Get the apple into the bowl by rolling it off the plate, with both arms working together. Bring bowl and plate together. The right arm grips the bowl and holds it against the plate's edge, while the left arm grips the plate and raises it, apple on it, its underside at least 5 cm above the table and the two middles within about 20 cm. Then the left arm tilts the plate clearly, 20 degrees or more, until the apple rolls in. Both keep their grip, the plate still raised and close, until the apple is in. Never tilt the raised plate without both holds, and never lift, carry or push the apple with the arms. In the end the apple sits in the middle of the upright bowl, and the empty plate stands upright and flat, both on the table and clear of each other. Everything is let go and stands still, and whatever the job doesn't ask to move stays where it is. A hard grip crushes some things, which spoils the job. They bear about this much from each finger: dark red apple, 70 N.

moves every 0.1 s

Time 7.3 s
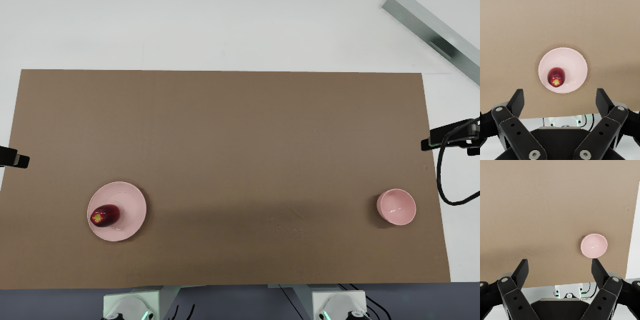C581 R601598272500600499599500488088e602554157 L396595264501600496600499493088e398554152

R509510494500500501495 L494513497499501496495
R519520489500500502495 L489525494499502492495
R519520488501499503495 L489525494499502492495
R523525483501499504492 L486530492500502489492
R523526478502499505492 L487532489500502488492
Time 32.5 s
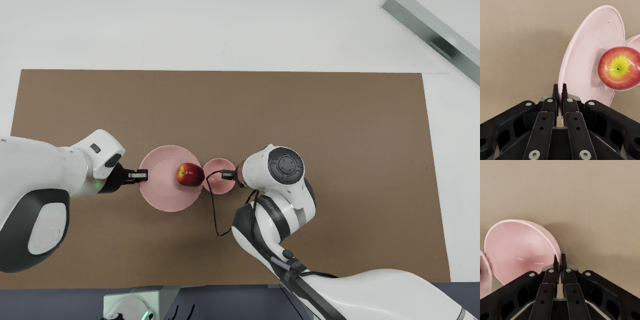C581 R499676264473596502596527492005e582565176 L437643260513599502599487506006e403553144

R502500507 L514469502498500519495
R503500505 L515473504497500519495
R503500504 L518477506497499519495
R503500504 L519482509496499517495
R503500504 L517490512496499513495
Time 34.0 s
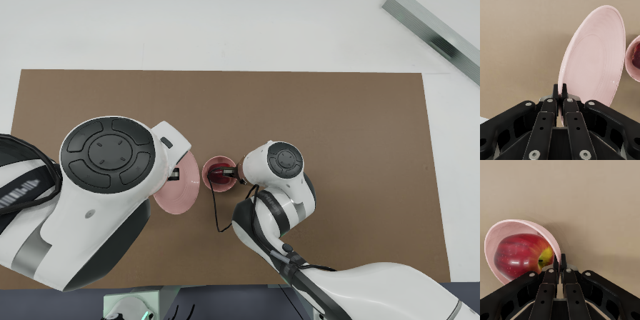C581 R500676266475597502596526493005e582566178 L448627260471596501595529506006e409556155

R499498498 L504505508497499502495
R499498498 L501505507497499501495
R500498498 L501505507497499501495
R500498499 L501505506497499501495
R501498499 L501505506
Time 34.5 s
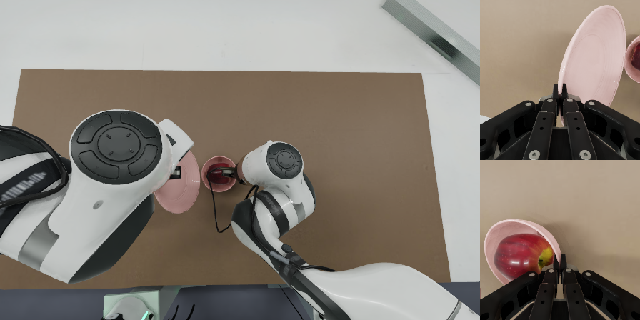C581 R499676266474597502596526493005e582566178 L448628261470595499595530506006e409556158

R501498499 L502504505
R501499498 L501503503
R501499498
R501500498 L499498499
R501501498 L499497498
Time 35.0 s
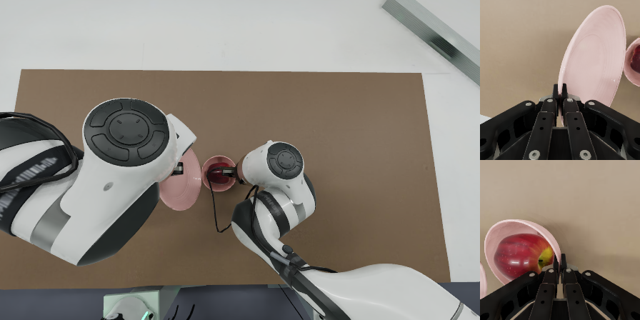C581 R499676266474597502596526493005e582566177 L449629262470595498595531506006e410557161

R501501498 L499498498
R501501498 L499499498
L498499498
L498499498
L498499498
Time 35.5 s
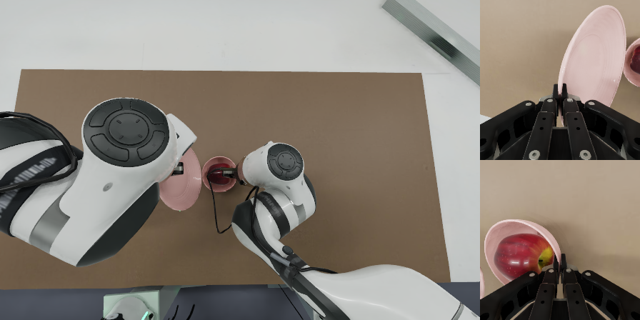C581 R499676266474597502596526493005e582566177 L449629262470595498595530506006e410557161

L498499498
L498499498
L491504497501500495495
R500501500 L483508497501500490495
R500502500 L472516495501501482495
R500503500 L464521492501501476495
R500502500 L470517491501501480495
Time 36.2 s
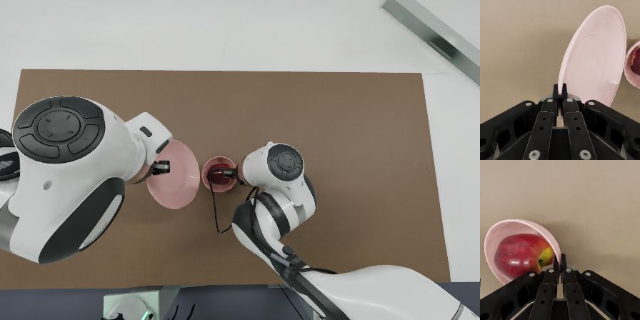C581 R500676266474597502596526493005e582566177 L441633263483599498598517506006e407555155

R499502501 L469518489502500480495
R499502501 L473520489503501478495
R499502501 L482517491503501481495
R499503501 L478522492503501480495
R499503501 L478526493503500477495
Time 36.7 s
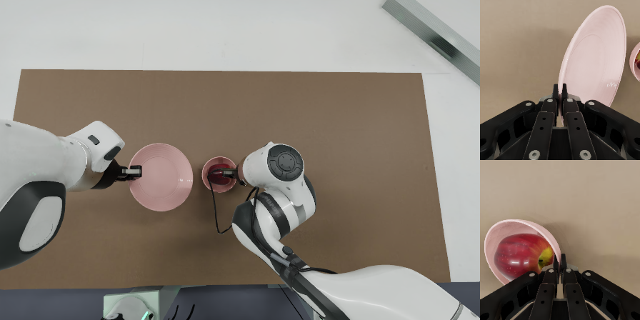C581 R500676266474597502596526493005e582566177 L431639261503600499600498507006e404553146

R499503501 L486521495503500481495
R499504501 L484527496503500481495
R499504501 L486530497504500479495
R499504501 L490527497504500481495
R499504501 L488532498504500480495
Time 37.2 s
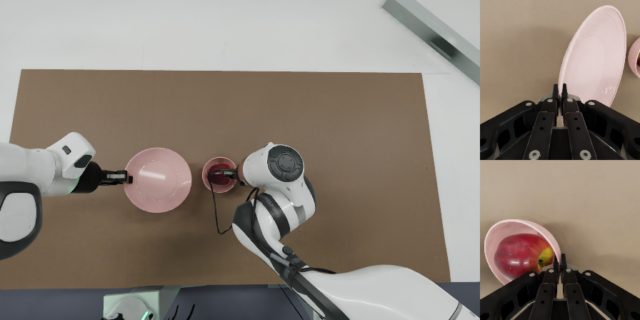C581 R500677265475597502596526493005e582566177 L423651260527596500596473506006e401553145

R499504502 L489535499504499479495
R499503502 L492533501503499481495
R499503502 L493539504503499480495
R499502502 L495543507503499479495
R499501502 L497539510503499481495
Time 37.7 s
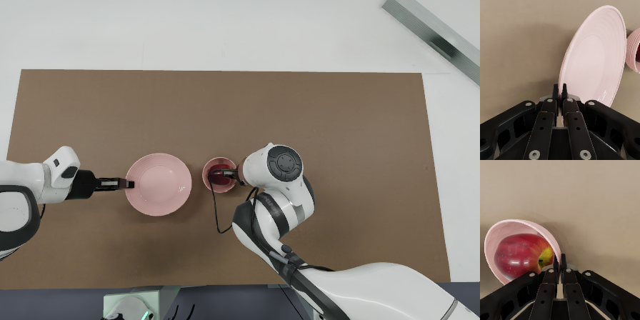C581 R500678266474597502596526492005e582566178 L420663257549587502587451505006e398554148

R499501502 L496542511503499481495
L498539512503498482495
L499537511503498483495
L499528510502498487495
R499500501 L500523509502499488495
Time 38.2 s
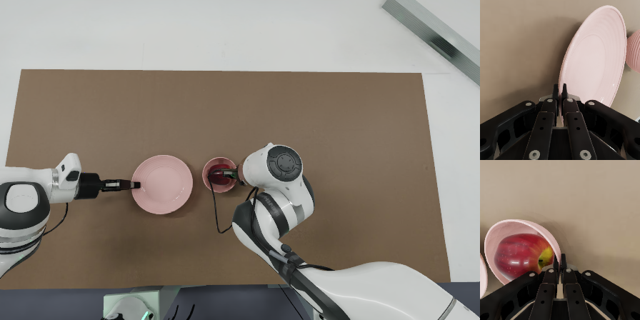C581 R500679266474597502596526492005e581567178 L419677257564577503577436504006e396556159

L501517509502499489495
R499501501 L502515510502499489495
L501514511502498490495
L500513512502498491495
L500512513502498492495
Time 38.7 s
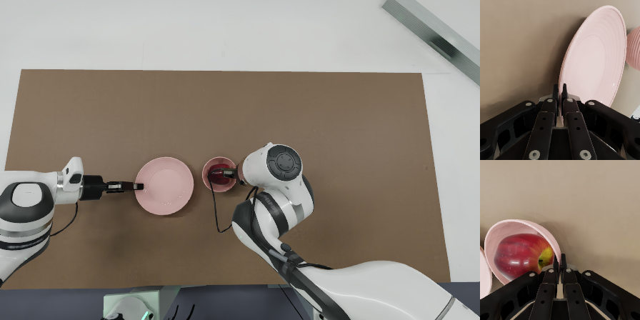C581 R499679266474597502596526492005e581567178 L419682256570571503571430504006e394558164

L500509513502498493495
R500502500 L500509514502498494495
R500505500 L500510514502499495495
R500505500 L499508513502499496495
R500504500 L499507513502498496495
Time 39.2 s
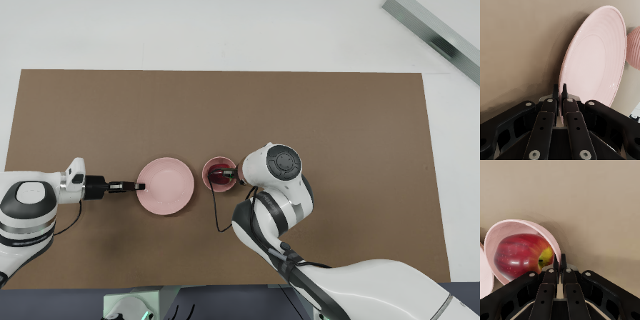C581 R499679266474597502596526492005e581567179 L419684256572569503569428504006e393559167

R500503500 L499504513502498496495
R500503499 L499503513502498497495
R500503499 L499502513502498497495
R500503499 L499503513502498497495
R501503499 L499503511501499497495
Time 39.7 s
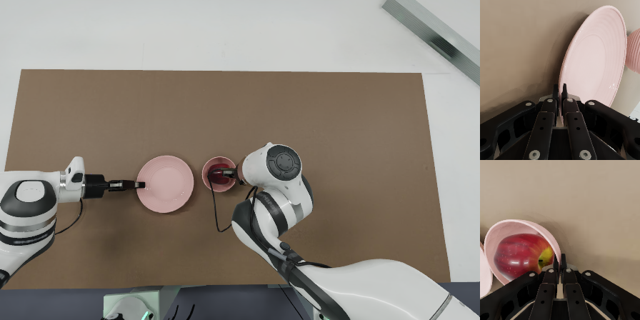C581 R499679266474597502596526492005e581567179 L419684258573568505568427504006e393560168

R501502499 L500504507
R501502499 L501503504
R501502499 L501501502
R501502499
R501502499 L501499498
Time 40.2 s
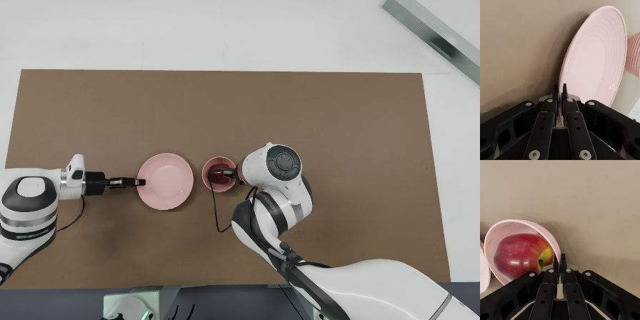C581 R499679266474597502596526493005e581567179 L419685260575566505566425504006e392561171

R501502499 L501499498
R501502499 L501499498
R501502499 L501499498
R501502499 L500499498
R501502499 L500499498
R501502499 L499499498
R501502499 L499499498
R501502499500500500514 L499499498500499501514
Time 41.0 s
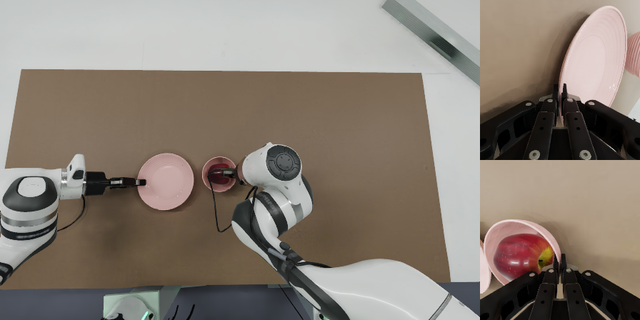C581 R499680266474597502596526493005e581567179 L419685260575566505566425504006e392561171

R502502499500500500507 L500499498500499501510
R504498499500500500509 L497498498500499501510
R506491500 L495496498
R508474500501501500505 L486490496
R511461500 L478482496
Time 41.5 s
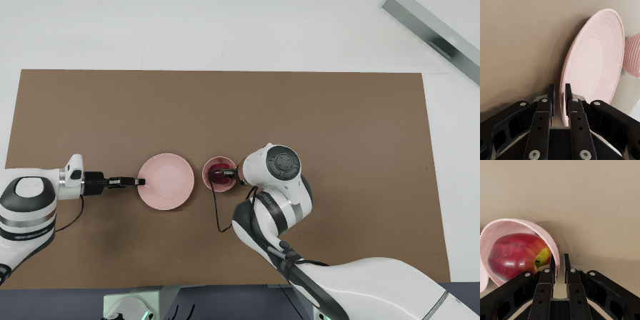C581 R500681266474597502596526493016e581567178 L418685260574567506566425504016e392560170

R519444499500501500521 L468468494500500501506
R526430497500501500518 L460456492499501500506
R533422495500500501540 L458444492499501500528
R538420493500500501535 L459437492499501501523
R536431492500500501540 L467440493498501502540
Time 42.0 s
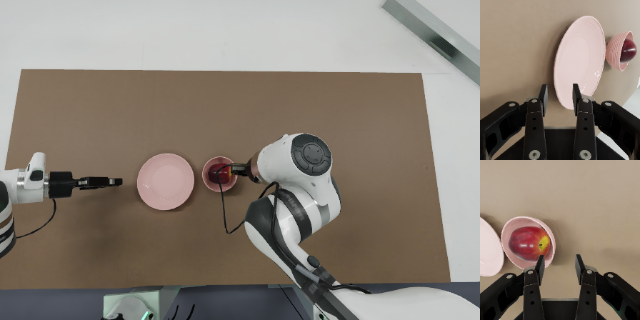C581 R507663267474597502596526493047e585562171 L406671260575566508566425504034e391558163

R531443491500501500540 L475445493498502502540
R520462491500501500528 L485465494498502502534
R512477491499501500515 L491483495498502502522
R507487491 L494496495497502502511
R506490492 L495502495497502502500
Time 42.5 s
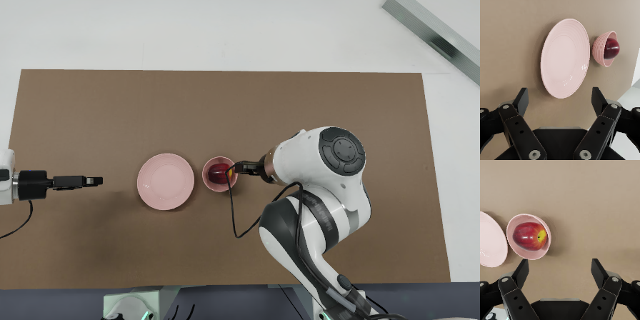C581 R513652266475597503597525493087e589558165 L401656259575566508566425503079e391555156

R505490493 L495502495497502502500
R505489494 L495502496497502502500
R505489494 L495501497497501501500
R504490495 L496500499
R502493496 L498500501
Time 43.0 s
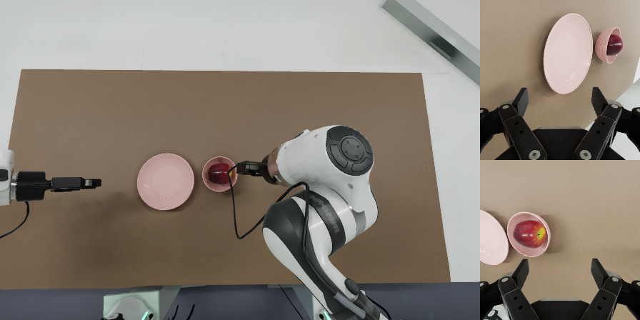C581 R515649265474597502596526492087e589557164 L400657258574567506567426504079e391555156

R501497497 L500501502
R500501498 L501502502
R500503500 L501502502
R499503501 L500503502
R499501502 L499502502
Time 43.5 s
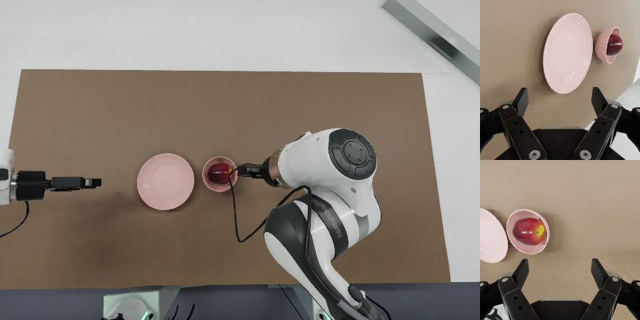C581 R515649264475597502596525492087e590557162 L400656258574567505567426504079e391555156

R499500503 L499502501
R498500503
R498500503
R498500502
R498500502
R498500502
R498500502
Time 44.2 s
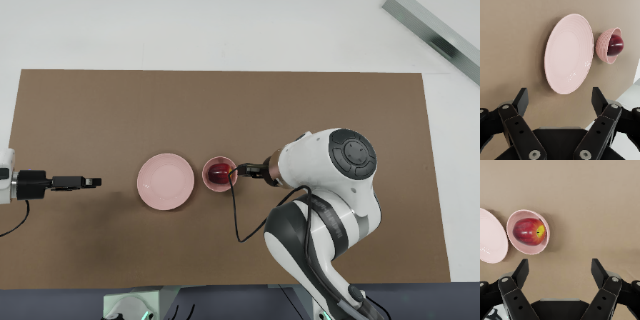C581 R515649264475597502596525492087e590557162 L400657258574567505567426504079e391556157

R499500502
R499501502
hold
hold
hold
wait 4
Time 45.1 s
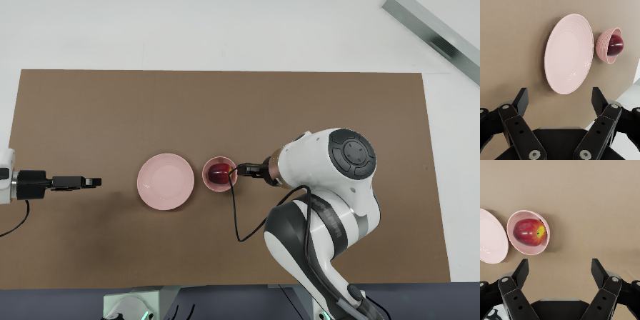C581 R515649265474597502596526492087e590557162 L400657258574567505567426504079e391556157

done
